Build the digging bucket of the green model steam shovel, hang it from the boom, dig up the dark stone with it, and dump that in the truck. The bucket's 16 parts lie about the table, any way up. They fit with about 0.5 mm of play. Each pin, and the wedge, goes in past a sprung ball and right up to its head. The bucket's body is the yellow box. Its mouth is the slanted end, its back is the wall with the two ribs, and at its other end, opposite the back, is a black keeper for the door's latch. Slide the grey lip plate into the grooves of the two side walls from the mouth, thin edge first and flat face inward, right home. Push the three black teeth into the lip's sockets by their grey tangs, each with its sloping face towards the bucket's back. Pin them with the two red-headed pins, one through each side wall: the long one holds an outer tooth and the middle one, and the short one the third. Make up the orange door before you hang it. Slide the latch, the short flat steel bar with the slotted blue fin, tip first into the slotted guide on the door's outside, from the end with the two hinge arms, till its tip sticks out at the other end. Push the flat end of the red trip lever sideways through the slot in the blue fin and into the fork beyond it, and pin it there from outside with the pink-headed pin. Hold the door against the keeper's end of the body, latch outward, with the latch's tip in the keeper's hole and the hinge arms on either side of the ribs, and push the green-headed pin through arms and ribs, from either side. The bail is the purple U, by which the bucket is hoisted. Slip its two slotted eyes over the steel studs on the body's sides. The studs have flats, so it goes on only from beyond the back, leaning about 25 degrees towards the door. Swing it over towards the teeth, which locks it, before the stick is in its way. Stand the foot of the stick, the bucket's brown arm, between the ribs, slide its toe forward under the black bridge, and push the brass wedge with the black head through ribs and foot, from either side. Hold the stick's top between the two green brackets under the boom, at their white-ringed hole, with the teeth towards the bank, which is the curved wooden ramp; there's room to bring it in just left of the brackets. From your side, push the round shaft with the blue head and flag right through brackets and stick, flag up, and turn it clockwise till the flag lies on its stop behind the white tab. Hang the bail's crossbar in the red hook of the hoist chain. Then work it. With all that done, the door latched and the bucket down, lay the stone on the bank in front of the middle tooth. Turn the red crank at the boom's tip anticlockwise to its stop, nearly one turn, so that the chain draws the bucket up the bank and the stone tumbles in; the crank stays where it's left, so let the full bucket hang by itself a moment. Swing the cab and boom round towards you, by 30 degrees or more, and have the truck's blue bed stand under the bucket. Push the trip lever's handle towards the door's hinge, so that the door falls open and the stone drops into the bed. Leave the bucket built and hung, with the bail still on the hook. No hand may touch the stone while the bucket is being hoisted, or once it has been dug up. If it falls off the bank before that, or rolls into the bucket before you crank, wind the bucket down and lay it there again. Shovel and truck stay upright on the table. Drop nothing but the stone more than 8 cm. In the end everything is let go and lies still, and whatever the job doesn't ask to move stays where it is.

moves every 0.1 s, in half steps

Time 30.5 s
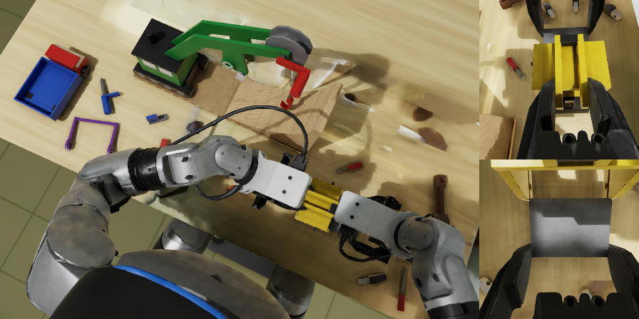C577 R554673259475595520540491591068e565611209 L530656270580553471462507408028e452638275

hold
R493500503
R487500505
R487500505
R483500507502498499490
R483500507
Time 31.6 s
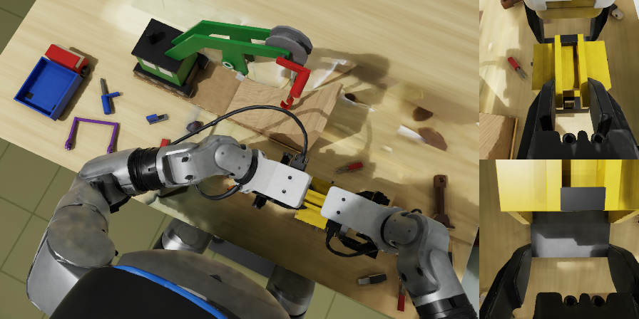C577 R550673261476595521540490591068e565613211 L530656270580554472462507408028e452638275

R487500505
R485500506
R483500507
R479500507
R480498508
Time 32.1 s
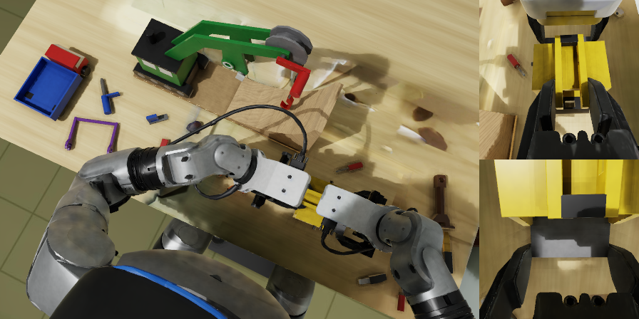C577 R549673261478596520541491591068e565613212 L529657270579554472462507408028e451638275

R482498508 L503498497
R482496510 L503496497
R482496510503496503490 L503496497
R482496508503496503490 L503496497
R484496509503496503490 L505496496
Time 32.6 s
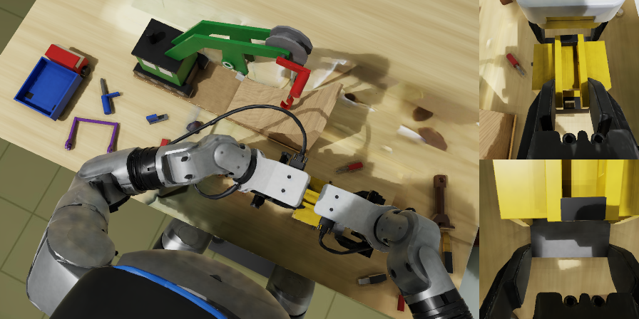C577 R548674261479596519541491591068e565614212 L529657270579555472462507408028e451638275

R484494509503494503490 L505496496
R484496509504494505490 L505496496
R484496509504494505490 L505496496
R479498511505494507490 L505496496
R473502513505494511490 L505496496
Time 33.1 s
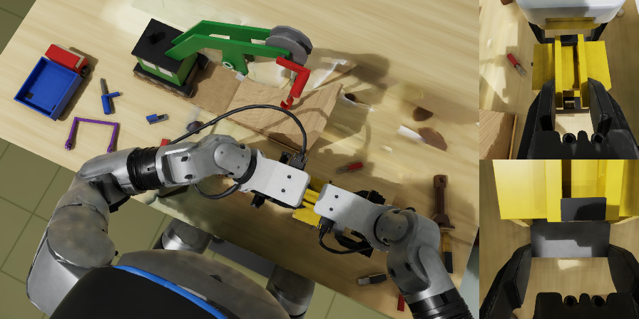C577 R548674262479596519541491591068e564614212 L529657270579555472462507408028e451638275

R473502513505494511490 L505496496
R474500511504494509490 L505496496
R475498508504494509490 L506494493
R475496508505494507490 L506492493
R477496507503494507490 L506492493
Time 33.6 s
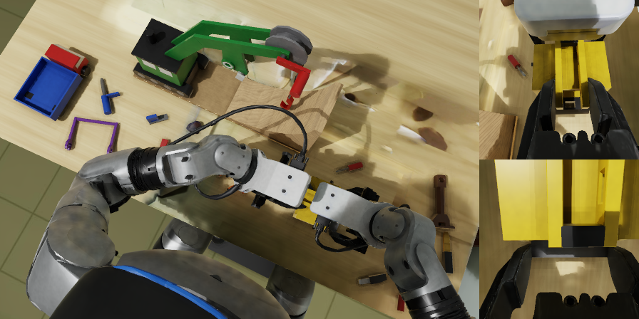C577 R546674263475595521539490591068e564615213 L530657270579554472462507408028e451638275

R490498502 L501498497
R494500502
R496500502
hold
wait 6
R498500501501500502514
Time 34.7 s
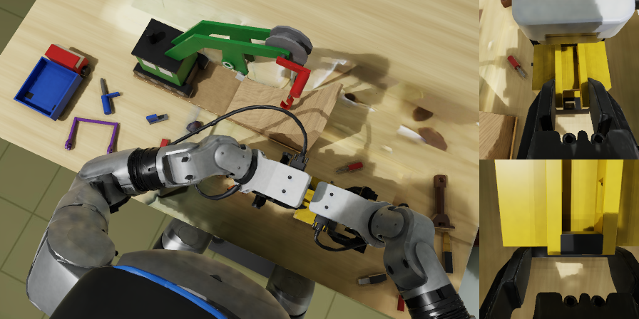C577 R545674263474594520539491592069e564615213 L530656270580553472462508408028e452638275

R498500501501500502511
R507500497502500499507
R513498495 L500502504
R515498494 L500502504
R519498494 L499504503
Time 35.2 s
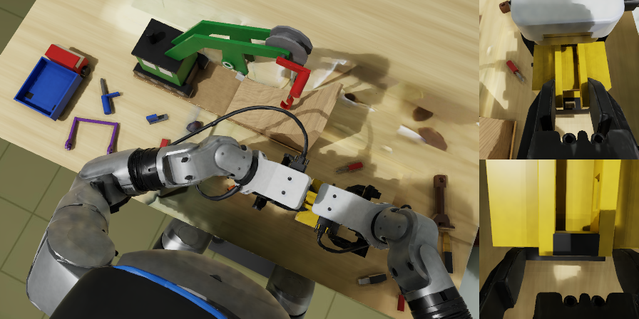C577 R546674263473594521539490592078e564615212 L530656269580552470461508408028e452638275

R520500492 L498504505
R522500491 L498506505
R522500491 L496506506
R517498493 L496506506
R512498493 L496506506
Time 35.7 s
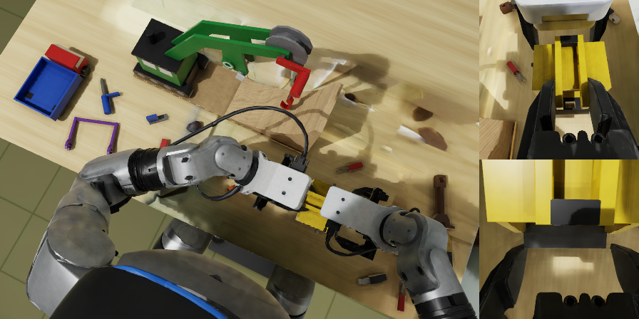C577 R549674262474594522539490592078e565613211 L530655269580552470461508408028e452638275

R507500495 L496506506
R507500495 L496506506
R507500497 L497506503
R505500496 L499504503
R507500495
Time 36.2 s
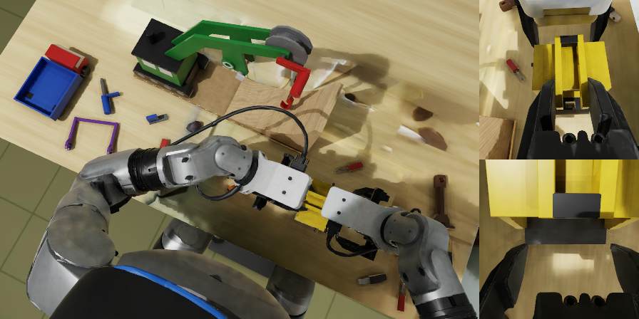C577 R549674262474594522539490592078e565613211 L530656269580553471461507408028e452638275

R505500496
R506500498
R506500498
R505500496
R505500496
R506500498
R505500496
R506500498
R506500498
R505500496
R506500498
R506500498
R505500496
R505500496
R506500498
R506500498
R506500498
R506500498
R506500498
R506500498499500498460
R506500498499500498460
R504500498499500498460
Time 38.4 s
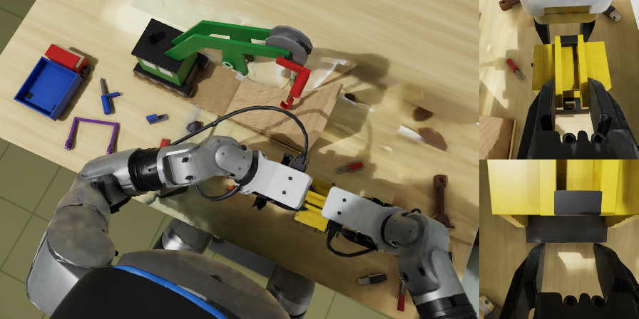C577 R549674262474594521539490592039e565613211 L530656269580553471462507408028e452638275

R504500498499500498472
R504500498499500498484
R504500498499500498494
R504500498
R504500498
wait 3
R496500502
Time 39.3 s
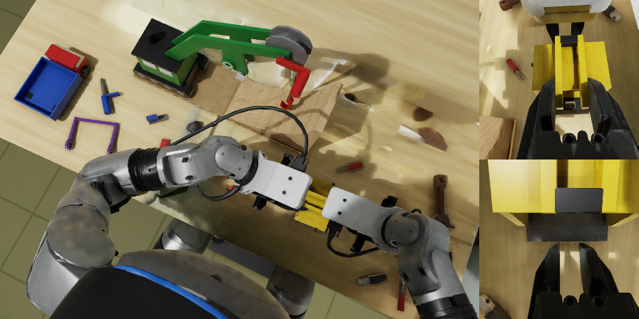C577 R549674261474594521539490592018e565613211 L530656269580553471462507408028e452638275

R491500504
R491500504
R487500505
R485502506
R485502506
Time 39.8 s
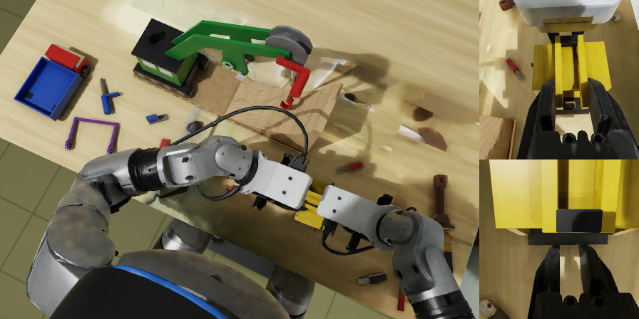C577 R547674262474594520539491592018e564614212 L530656269580553471462507408028e452638275

R485502506
R484500509
R486500508
R486500508
R485502506
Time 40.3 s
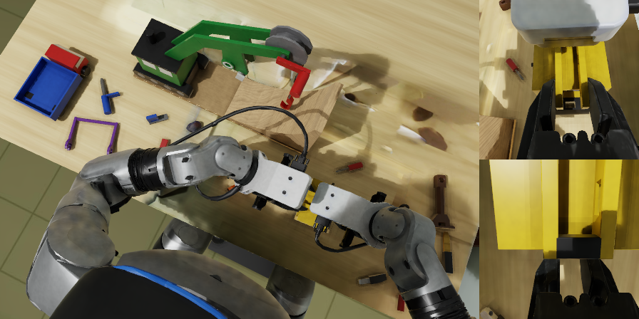C577 R545674263474595520539491591018e564615213 L530656269580553471462507408028e452638275

R485500506
R483500507
R478500509
R478500509
R479498507
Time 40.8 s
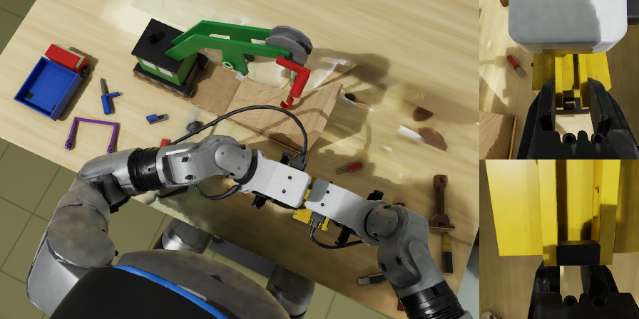C577 R545675264477595520541491591018e564616214 L530657270579554472462507408028e452638275

R481496506502496506500 L501496497
R486496504504494505500 L501496497
R490496502504494505500 L501496497
R494496500504494505500 L501498497
R499496498502496506500
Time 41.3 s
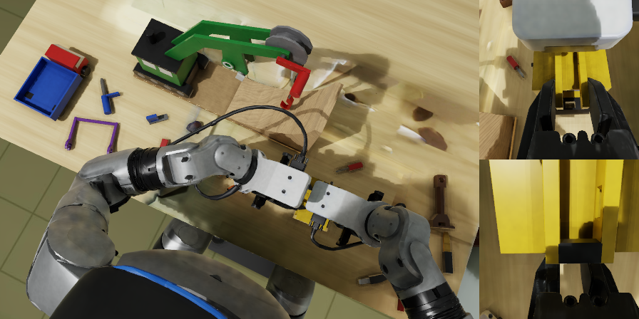C577 R545674263476595521540490591018e564616214 L530656270579554472462507408028e451638275

R498498501
hold
R496500500
R494500500
R494500500
R494500500
R494500500
R494500500
R494500500
R494500500
R496500502
R496500502
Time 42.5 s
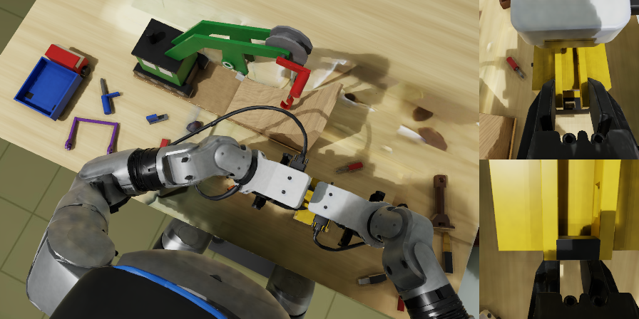C577 R545674263475595521539490591017e564615213 L530656270580553471462507408028e451638275

R496500502
R496498502
R496498502
R496500502
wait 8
R516498491500500500506
R534498483500500500506
R560484482498502501500
R579472482496506500500
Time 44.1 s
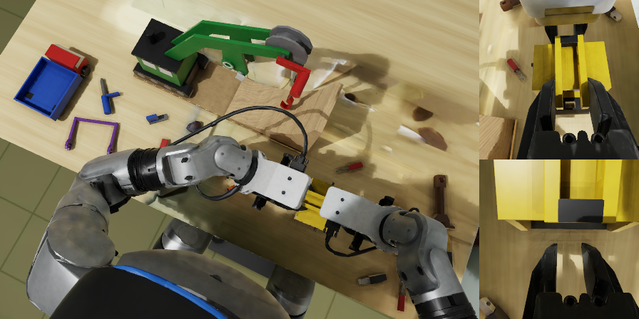C577 R550673261473594520538491592023e565613211 L530656269580553471462508408028e452638275

R568472487497506499500
R566468486496508502500
R571464483494510502500
R580462479494512500500
R577480468494510502500
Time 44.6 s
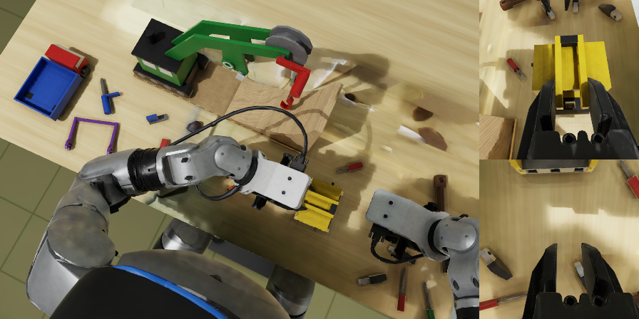C577 R563666258471594518542495591023e566608209 L530656270580553471462508408028e452638275

R571498453494510502500
R566508446494510502500
R549504462496510500500
R541506468497508497500
R535510466497508497500
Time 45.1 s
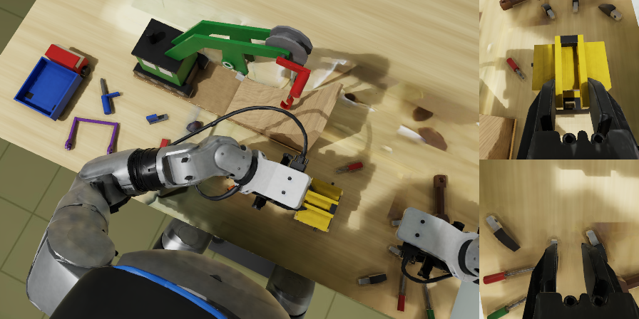C577 R571668250468593517544498590023e566607207 L530656270580553471462507408028e452638275

R535512464495508498500
R533508469495508498500
R528508473495506498500
R522508476497506499500
R520508476497506499500
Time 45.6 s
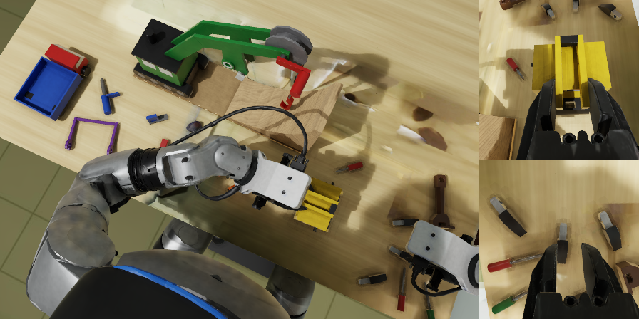C577 R575670245468593517545500589023e565608206 L530656270580553471462507408028e452638275

R521506478495506498500
R522506480495506498500
R521506478495506498500
R519504483497506497500
R516500487497504497500
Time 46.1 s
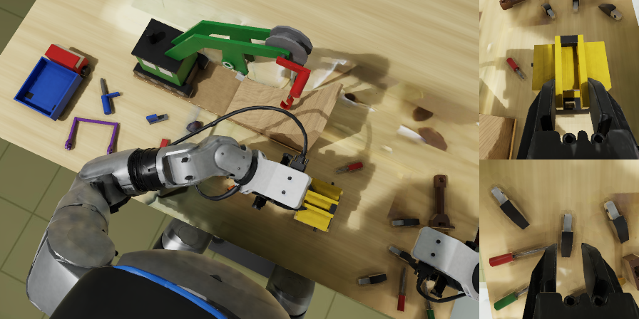C577 R576671243467593517546500589023e565609206 L530656270580553471462507408028e452638275

R512500488497504497500
R512500488496504495500
R511500491496506495500
R512500488494506496500
R514500488494506496500
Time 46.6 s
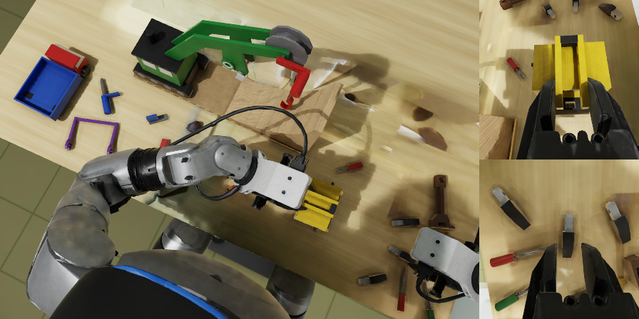C577 R576671243467593517546500589023e565609206 L530656270580553471462507408028e452638275

R516500487496506495500
R515500489496506495500
R515498489496504495500
R515498489496506495500
R515498489496506495500
R515498489496506495500
R515498489496506495500
R515498489496504495500
R511500491
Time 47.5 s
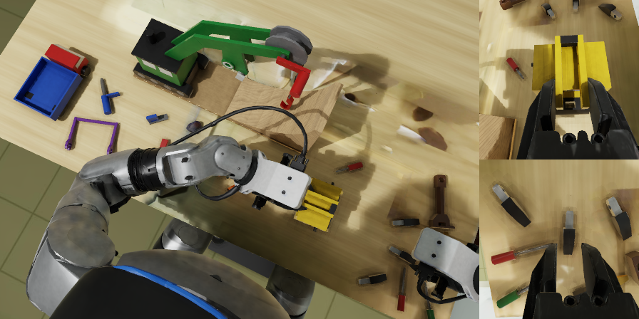C577 R577671242468593516547501588023e565609206 L530656270580553471462507408028e452638275

R510500492
R510500494
R508500494
R508500494
R508500494
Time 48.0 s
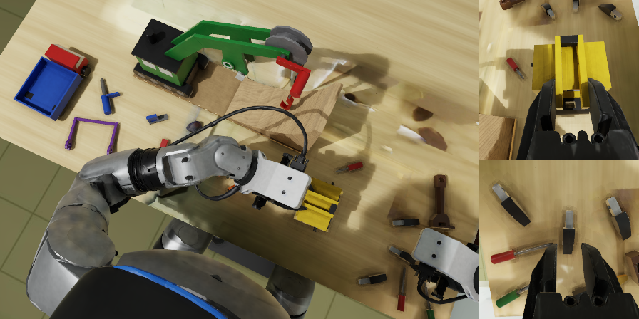C577 R577671242468593516547501588023e565609206 L530656270580553471462507408028e452638275

R508500494
R508500494
R507500495
R507500495
R508514494497504497500
R511524495497506497500
R510522494497506497500
R510520494496504495500
R508520494
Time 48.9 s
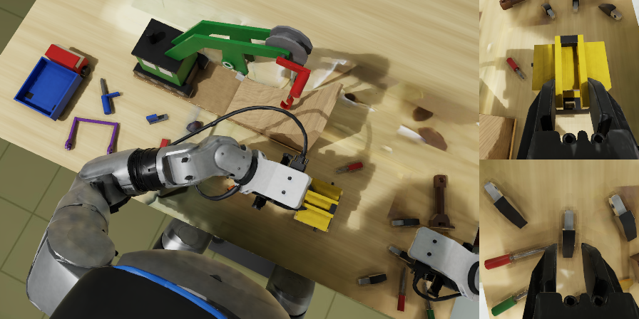C577 R577675243469594516548501588023e565611207 L530656270580553471462507408028e452638275

R508522492
R508518492
R508518492
R507518495
R507516495
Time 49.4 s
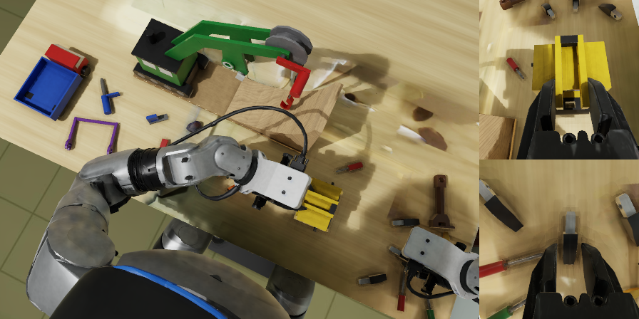C577 R577679243469594516548501588023e564614209 L530656270580553471462507408028e452638275

R508510492
R508504492
R507502495
R507502495
R507502495
R506502493
R506502493
R508502492
R510502492
R508502492
R506502493
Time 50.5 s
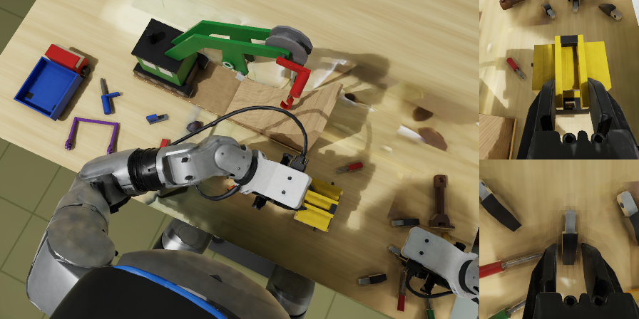C577 R577679243469594516548501588023e564614209 L530656270580553471462507408028e452638275

R506502493
R506502493
R508502492
R506502493
R506502493
R506502493
R508502492
R508502492
R508502492
R506502493
R506502493
R506500493
R506502493
R508502492
R508502492497502499483
R508502492497502499483
R506500493497502499491
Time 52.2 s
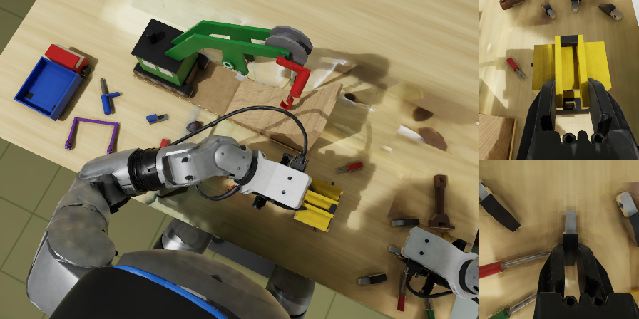C577 R577680243469594517548500588012e564614209 L530656270580553471462507408028e452638275

R506500493497502497494
R506500493497502497494
R508502492497504497494
R507502491
R509502490
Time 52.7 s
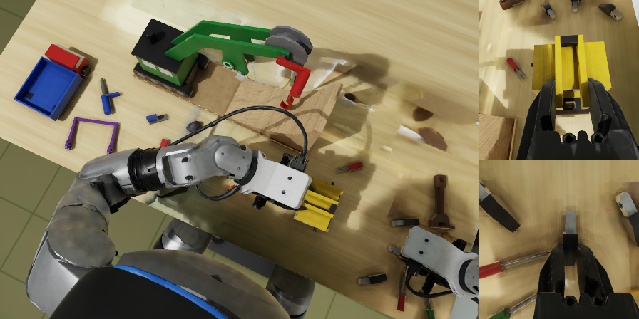C577 R577680243469594516548500587012e564614209 L530656270580553471462507408028e452638275

R507502491
R507502491
R507500491
R507502491
R507502491
R507502491
R508502492
R508500492
R507502491
R508500492
R507502491
R507502491
R508500492
R508502492
R507502491
R507502491
R508502492
R508500492
R507502491
R506500493
R508500492
R507502491
R507502491
R508484492 L530488498506506498490
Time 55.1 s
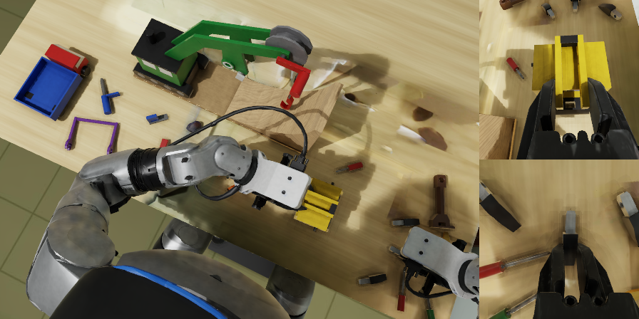C577 R577679243470594516548501587012e564614209 L530656270580553471461508408028e453638275

R508468492 L557478496513510495490
R506460493 L565478495515512494490
R499470509505502496490 L562500492512508497490
R495480519510502494490 L559512491510506498490
R496486526511502491490 L556514489507504497490
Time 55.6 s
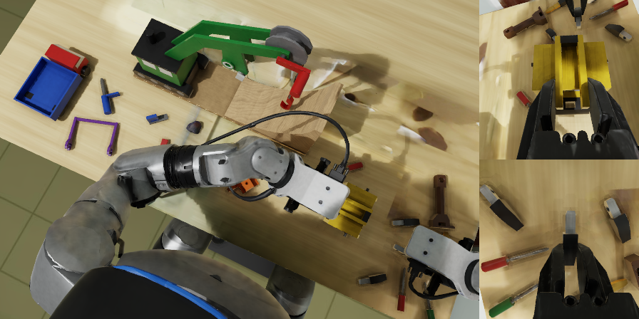C577 R576674244472594519548497588012e565610206 L544654267579552469455515412028e465636277

R498488522510502492490 L545514494507502497490
R501490517508502492490 L535510496506502498490
R502494514508504492490 L522504500
R502496516507504491490 L512500502
R502498516507502491490 L505496502
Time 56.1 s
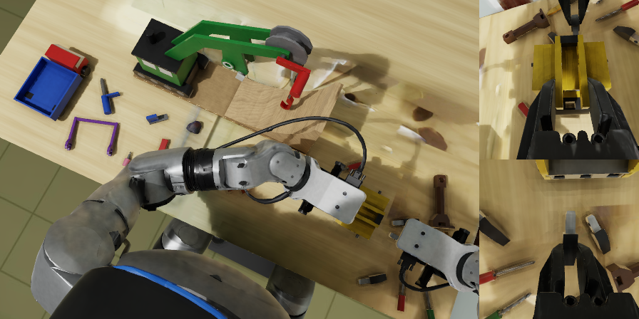C577 R575672250476593526548488587012e565608204 L549656266579553469454517413028e469636276

R504498514507502491490 L504494500
R505500511507502491490 L504494500
R505498511507502491490 L504494500
R505498513504502490490 L504494500
R507498506503502492490 L504494500
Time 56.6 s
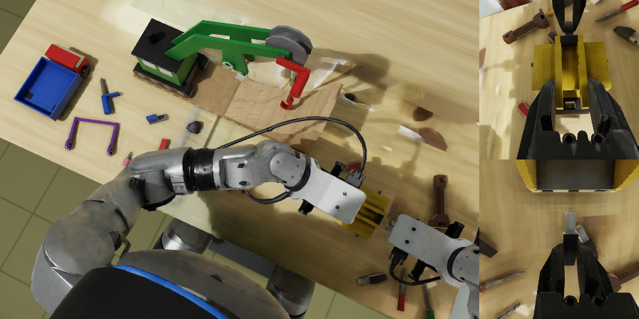C577 R573672253480593531547481586012e565608204 L549656266579553469454517413028e469636276

R509500501500502494490 L504494500
R510500498 L504496500
R511500495 L502496499
R510498498
R510498498
R510498498
R509498496
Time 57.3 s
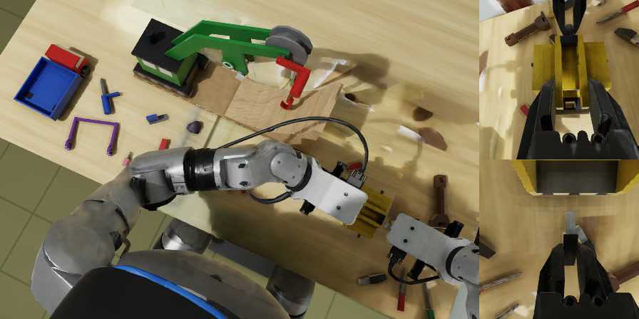C577 R574672254480593532547480586012e565608204 L549655266580552469454518413028e470636276

R509498496
R510498498
R509500496
R511500495
R509500496
R509500496
R509500496
R509500496
R509500496
R507500497
R506500498
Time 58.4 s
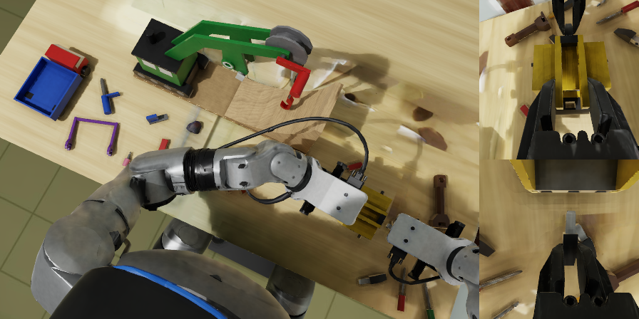C577 R574672253482593531547480586012e565608204 L549655266580552469454518413028e470636276

R504498498
R504498498
hold
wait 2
R496500506
R491502510
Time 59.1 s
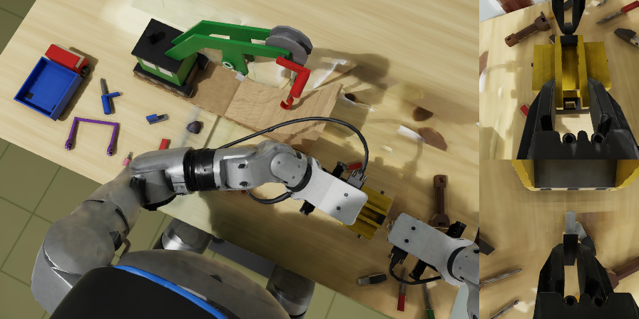C577 R575672253482593531547480586012e565608204 L549655266580552469454518413028e470636276

R488502514
R486502512503498501490
R485504511
R483502511
R482504510
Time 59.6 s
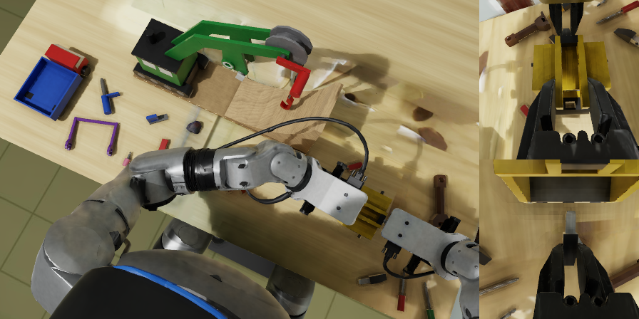C577 R572672256482593532547479586012e565608204 L549655266580552469454518413028e470636276

R488502507
R492502506
R495500504
R495500504
R495500504
R495500504
R495500504
R495500504
R495500504
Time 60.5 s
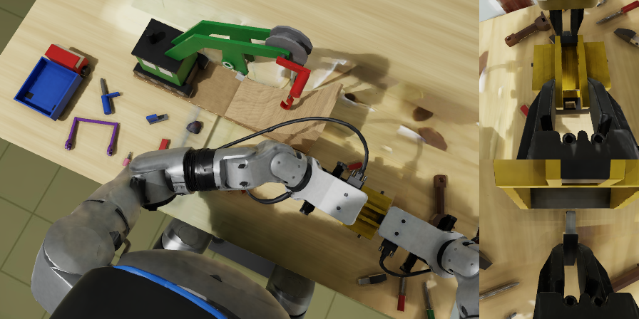C577 R571673256482593532547480586012e565609204 L549655266580552469454518413028e470636276

R496500502
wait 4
R501502497
R503502497
R501502497
R499502498
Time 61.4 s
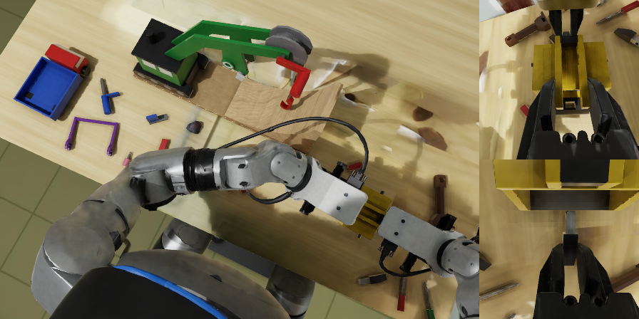C577 R571673256482593532546479586012e565609204 L549655266580552469454518413028e470636276

R496502502
R493504503
R489504505501500502490
R486502508
R487502510
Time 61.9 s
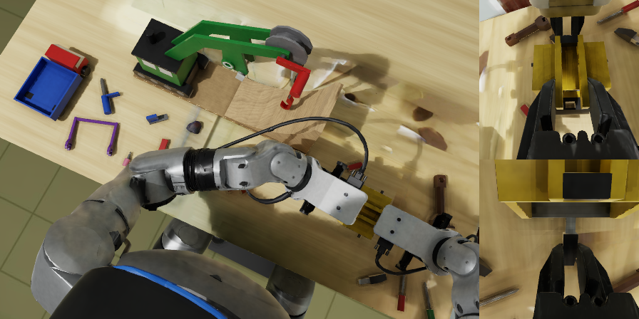C577 R569673257481593533546479586012e565609204 L549655266580552469454518413028e470636276

R484502509
R485502511
R486502508
R487504510503498501490
R488504512
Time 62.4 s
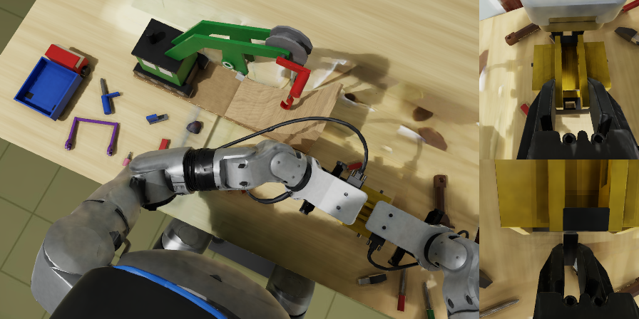C577 R567673259481592533546479586012e565610205 L549656267579553470455519413028e470636276

R489504511502496504490
R492504508
R493502505 L503498497
R494500502 L503498497
R494500502 L503496497
